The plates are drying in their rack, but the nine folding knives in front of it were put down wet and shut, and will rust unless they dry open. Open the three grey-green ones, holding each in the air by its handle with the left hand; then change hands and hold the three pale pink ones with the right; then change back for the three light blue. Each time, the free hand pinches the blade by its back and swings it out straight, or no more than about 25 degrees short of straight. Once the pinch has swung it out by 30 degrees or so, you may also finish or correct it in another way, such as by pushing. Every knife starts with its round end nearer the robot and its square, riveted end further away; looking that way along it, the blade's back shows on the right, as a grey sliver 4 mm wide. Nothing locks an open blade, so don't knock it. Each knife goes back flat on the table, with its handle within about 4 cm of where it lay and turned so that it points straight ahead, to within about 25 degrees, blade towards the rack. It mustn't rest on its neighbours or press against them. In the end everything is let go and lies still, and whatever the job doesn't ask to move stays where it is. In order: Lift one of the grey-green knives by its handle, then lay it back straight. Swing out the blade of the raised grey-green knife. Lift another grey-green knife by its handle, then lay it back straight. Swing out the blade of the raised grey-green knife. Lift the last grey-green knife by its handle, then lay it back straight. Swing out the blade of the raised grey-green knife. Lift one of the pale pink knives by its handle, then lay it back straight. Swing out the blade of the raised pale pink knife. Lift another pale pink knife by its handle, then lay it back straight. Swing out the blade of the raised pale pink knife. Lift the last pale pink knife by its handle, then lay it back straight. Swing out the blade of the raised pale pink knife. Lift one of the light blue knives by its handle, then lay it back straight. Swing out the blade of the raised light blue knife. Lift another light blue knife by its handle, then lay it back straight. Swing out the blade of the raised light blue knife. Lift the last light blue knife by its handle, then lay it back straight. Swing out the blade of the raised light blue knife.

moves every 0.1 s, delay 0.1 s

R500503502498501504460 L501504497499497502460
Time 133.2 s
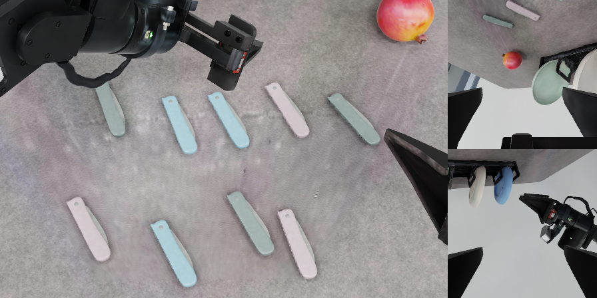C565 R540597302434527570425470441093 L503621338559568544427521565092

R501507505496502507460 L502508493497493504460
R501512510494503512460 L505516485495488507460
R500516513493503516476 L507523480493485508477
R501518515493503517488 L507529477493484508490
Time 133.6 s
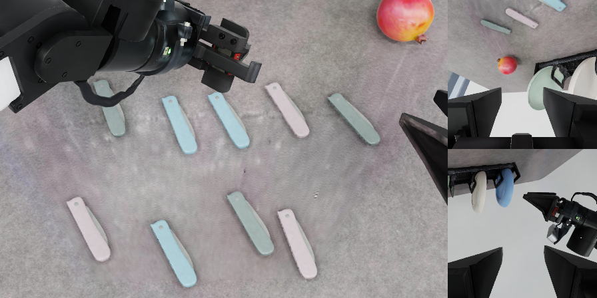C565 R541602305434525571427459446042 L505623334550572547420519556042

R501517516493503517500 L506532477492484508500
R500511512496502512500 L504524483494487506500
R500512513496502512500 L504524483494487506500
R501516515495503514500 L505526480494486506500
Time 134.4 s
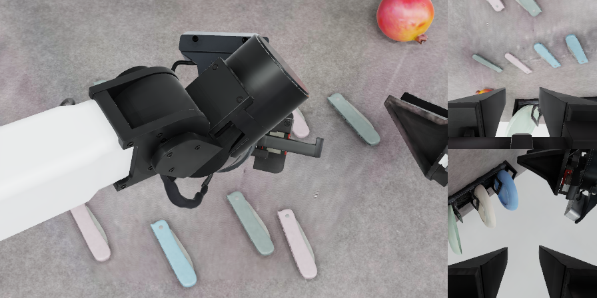C565 R542618316433515573442427463035 L510642318524586546404513526037

R502512514496503511500 L503525481494488505500
R503515516496504513500 L504526481493486505500
R502514514496503511500 L503524482494488505500
R502512514496503512500 L502525481493488505500
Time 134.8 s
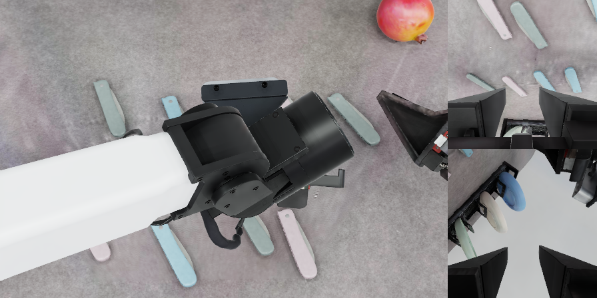C565 R542626321435512575453416472035 L513651310513591540401510510037

R502515516496504513500 L503527480493486505500
R502513513496503511500 L502525482494489504500
R503513515497504512500 L501524482492488504500
R502516517496504514500 L502523484491486503500
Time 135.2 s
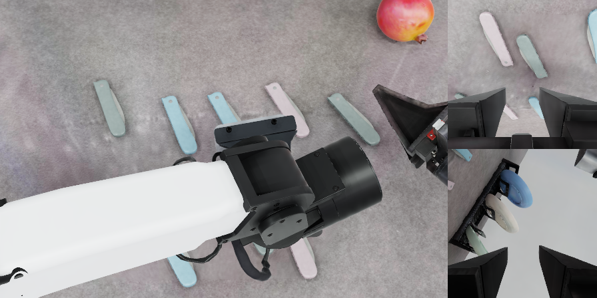C565 R543633326436509577465408481035 L516659303505594534400507495037

R502512513497503511500 L500520486492489504500
R502505510498502511500 L498517488493491504500
R501507509496502512500 L498514490494491503500
R501510509495502512500 L498514491494492503500
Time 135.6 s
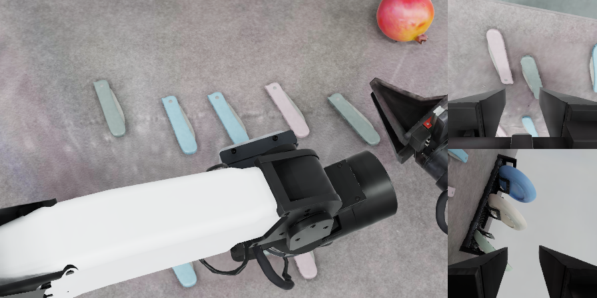C565 R544639331438505579478403489035 L518665299499597525402504481037

R501504506497501508500 L497510493496495503500
R501502504497502508500 L497508494497496503500
R501504505496502509500 L497508495497496503500
R501505505496503510500 L496508495497497503500
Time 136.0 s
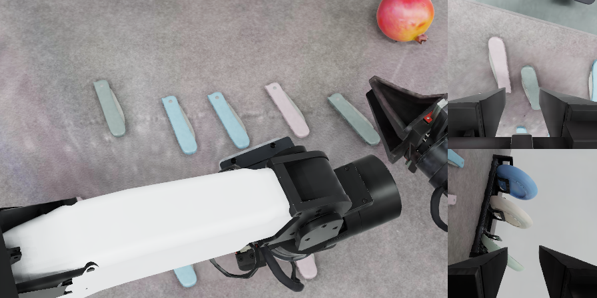C565 R544642334439503580490401497035 L518668297498598521404503474037

R501504504496503509500 L495508496497497503500
R501503504498503506500 L496507497497497503500
R501505504499502503500 L495507498498498503500
R501503503 L494505498499499503500
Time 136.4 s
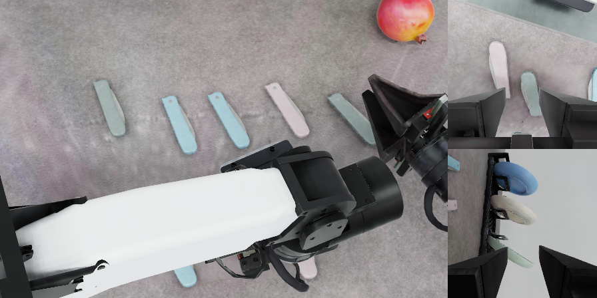C565 R544645335442502581499400502035 L519669296497598518405502470037

R500501502 L495504498
L496504499
L496503499
L496503499
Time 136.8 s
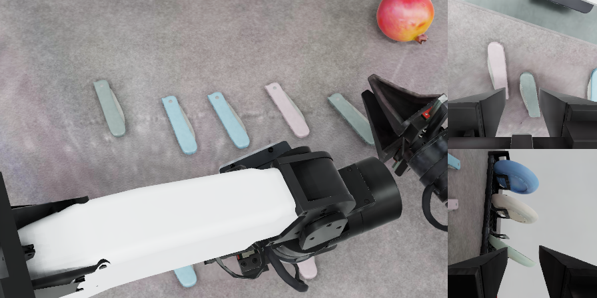C565 R544645336443502582500400502035 L518670296496598517405502470037

L495504499
L495504498
L495504499
L496504499
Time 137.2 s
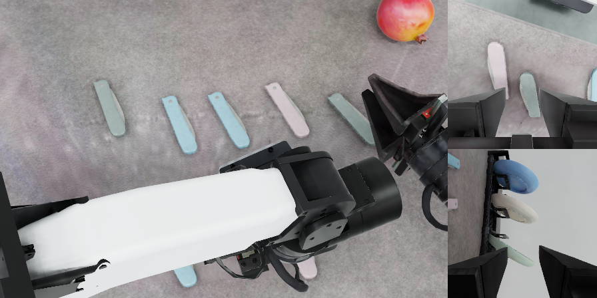C565 R545645336443501582500400502035 L518670296496598517405502470037

L496503499
L496503499
L495504499
L495504499
L496504499
L496503499
L496503499
L495504499
L495504498
L495504498
L495504499
L495504499
L496504499
L496503499
L496503499
L495504499
L495504498
L495504498
L495504499
L495504499
L495507498
L495510499
L496514499
L496516499
L496516499
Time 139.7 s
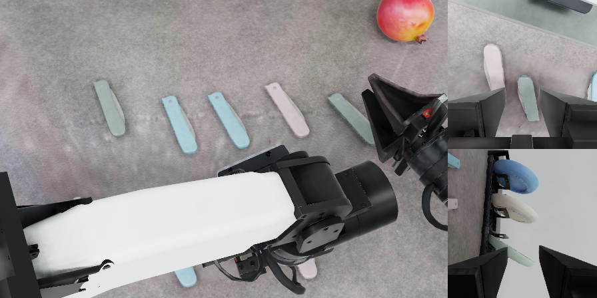C565 R545645336443501582500400502035 L518672296496598517405501470037

L496512500
L496510500
L496510500
L496512499
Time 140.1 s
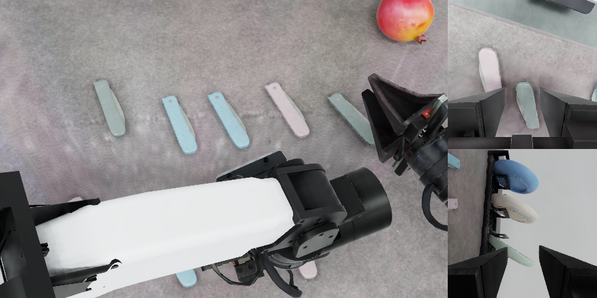C565 R545645336443501582500400502035 L517676296496598517405501469037

L496509499
L496508499
L497508499
L496508499
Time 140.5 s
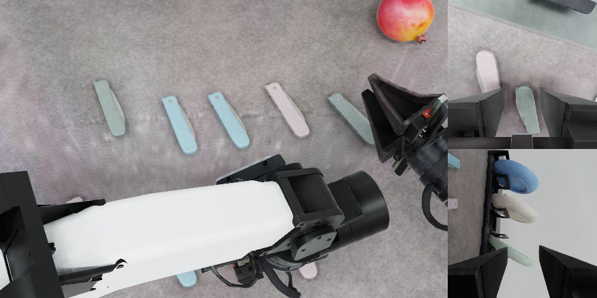C565 R545645336443501582500400502035 L517678296496598517405501469037

L496507499
L496505499
L496505499
L496505499
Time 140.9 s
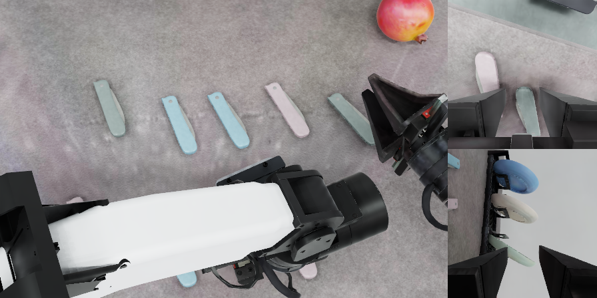C565 R545645336443501582500400502035 L517679296496598517405501469037

L496505499
L495504499
L495504499
L497503500
L497502500
L497502500
L497502500
L497502500
L497502500
L497502500
L497502500
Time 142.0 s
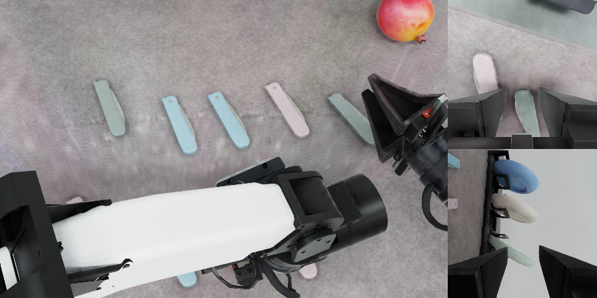C565 R545645336443501582500400502035 L517679296495598517405501469037

hold
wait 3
R500500500500500500482 L499500500500499501464
R500500500500500500482 L499501500500499501464
R500500500500500500490 L500501500500499500479
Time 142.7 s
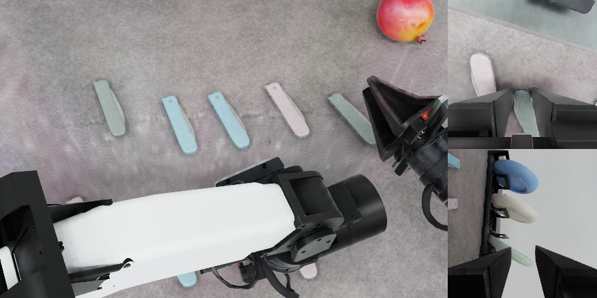C565 R545645336443501582500400502023 L517679296494598517405500469021

L499500500500499500482
L500500500500499500482
L500500500500499500482
hold
L499496500
L499491500
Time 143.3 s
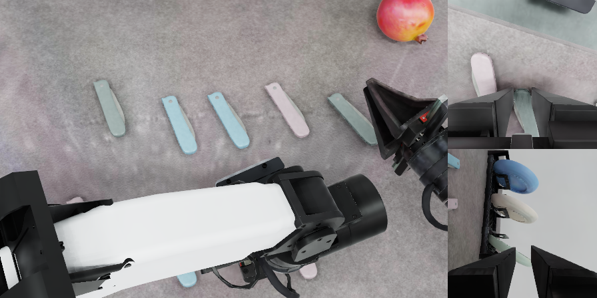C565 R545645336443501582500400502017 L517679296494598517405500469020

L499490501500504500490
L499489502500509499490
L497484504500515499490
L496480506500519498490
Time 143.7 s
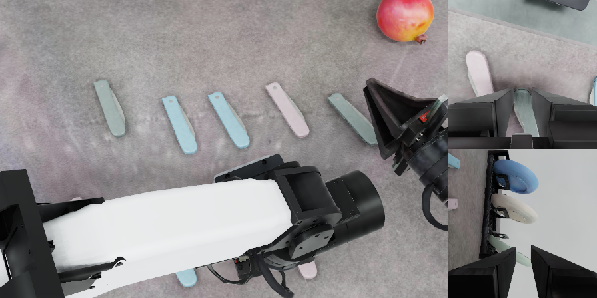C565 R545645336443501582500400502017 L515677296494598517403498476020

L494476507500521498490
L492474507500522498490
L491474507500523499490
L490474507500523499490
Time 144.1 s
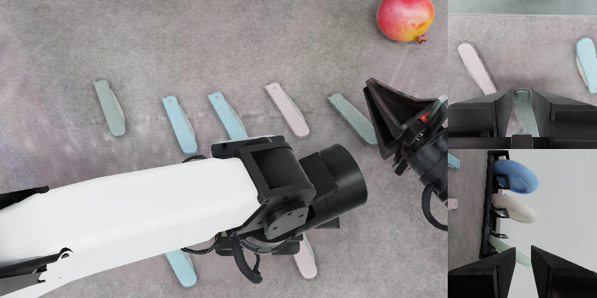C565 R545645336443501582500400502017 L511669299499598518400498500020

R496500498 L489476508500523499490
R491501495 L489476508499523499490
R480501489 L488477509499523498490
R473502485 L488477509500523498490
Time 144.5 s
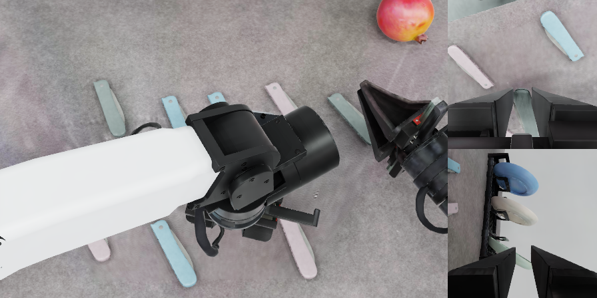C565 R541646335442502582500400502017 L505661303502599517404497528020

R470502483 L489480509500521498490
R470502484 L490483508500519498490
R474501487 L492486506500516498490
R474502488 L492487506500515498490
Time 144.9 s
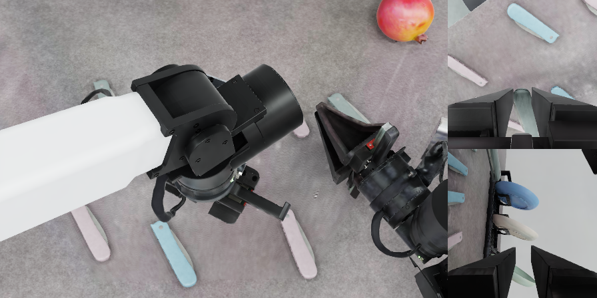C565 R528646328441501581499400501017 L500655307506599515413497549020

R471503488 L492488507499515498490
R470503487 L491488508499515498490
R472502486 L490489508500516497490
R472502484 L490489509500517497490
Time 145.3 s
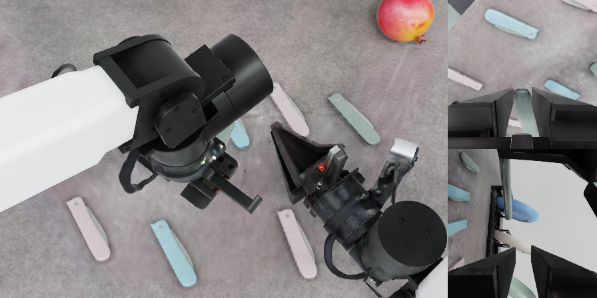C565 R516647322441501581499400501017 L494652310507599513423497564020

R475502485 L491490509500516497490
R478503489 L493492507500516497490
R482505494499503499500 L495493505500515497490
R485505495 L496494505500514497490
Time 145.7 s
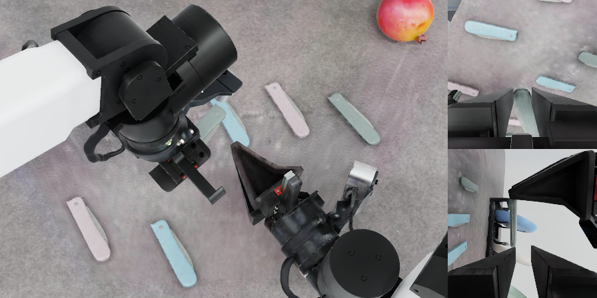C565 R505646316442500581500400500017 L489650314509599511436497577020

R490505497 L499495503500511496490
R491505499 L500495502500510496490
R492505501 L501494502500510496490
R492505502 L501494503501509496490
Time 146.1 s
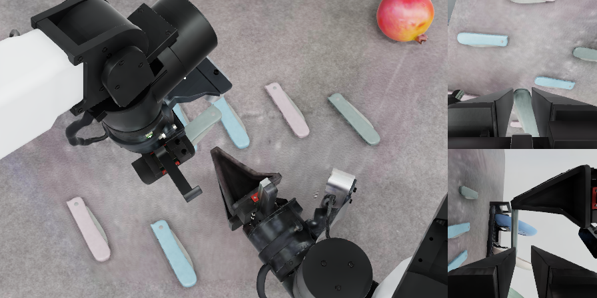C565 R500647315443500582500400500017 L486650315511599509446498584020

R493505502 L502494502500508496490
R495505501 L503495501500506496490
R496505502 L503495501500507497490
R496504504 L502495502500509497490
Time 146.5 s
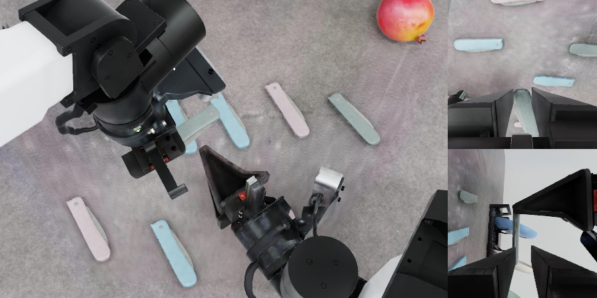C565 R498647316443500582500400500017 L485650316511599508454498589020

R497504503 L503495502500507496490
R499505502 L504497500500505496490
R501505502 L505497499500503496490
R501504501 L506496500500502496490
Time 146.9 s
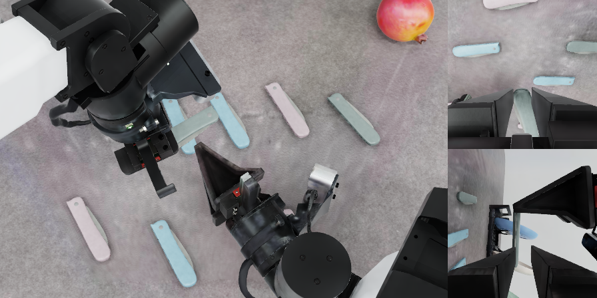C565 R497647317443500582500400500017 L483650317512599507460498592020

R501504501 L507494501500501496490
R501504501 L507494500500501496490
R501504501 L506496499500501496490
R500504500 L506497499500501496490
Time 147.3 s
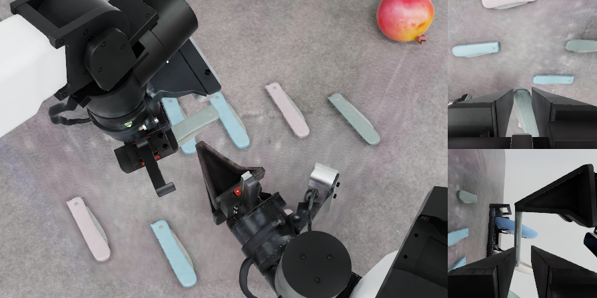C565 R497647317444500583499400500017 L483649317512599507460498592020

R500504500 L506496499500501496490
R500504500 L507495500500500496490
R500503500 L507495500500500496490
R500503500 L507495500500500496490
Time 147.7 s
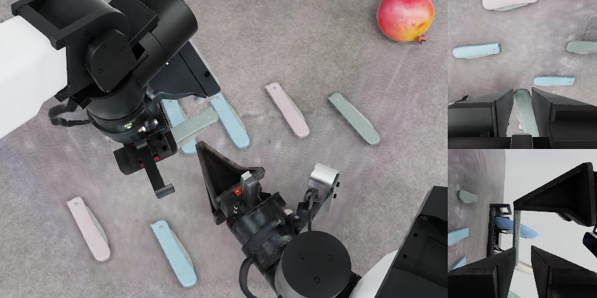C565 R497647317444500583499400500017 L483650317512599507460498592020

R501504500 L507496499500500496490
R500504500 L506496499500500496490
R500503500 L506496499500501496490
R501503500 L507495500500501496490
